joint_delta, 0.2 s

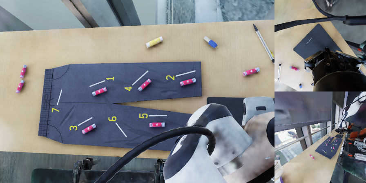R joints -24 39 -14 -114 18 152 -98, 472 -372 17, 1 -1 -100, -74 67 -1, 1. Camera 454 -191 850, 17 18 -97, 5 -98 -17

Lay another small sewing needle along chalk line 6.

R512464486484486477508499
